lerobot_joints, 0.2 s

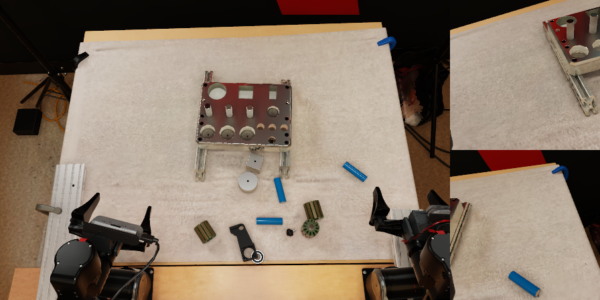R joints 4 -1 -27 56 4 0, 156 -289 230, 91 -1 -41, -5 -99 -9, 100. L joints -7 1 -29 61 2 6, 141 265 241, 89 -14 -44, -23 -96 -16, 100. Camera -40 9 987, 37 6 -93, 0 -100 -7
{"right_j1.pos": 4.1, "right_j2.pos": -0.8, "right_j3.pos": -26.6, "right_j4.pos": 56.2, "right_j5.pos": 4.0, "right_j6.pos": 0.1, "right_grip.pos": 100, "left_j1.pos": -6.9, "left_j2.pos": 0.5, "left_j3.pos": -28.8, "left_j4.pos": 61.4, "left_j5.pos": 1.7, "left_j6.pos": 5.7, "left_grip.pos": 100}

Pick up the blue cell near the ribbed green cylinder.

{"right_j1.pos": 4.1, "right_j2.pos": -0.8, "right_j3.pos": -26.6, "right_j4.pos": 56.2, "right_j5.pos": 4.0, "right_j6.pos": 0.1, "right_grip.pos": 100, "left_j1.pos": -10.4, "left_j2.pos": 2.4, "left_j3.pos": -27.4, "left_j4.pos": 58.4, "left_j5.pos": 0.9, "left_j6.pos": 6.6, "left_grip.pos": 60}
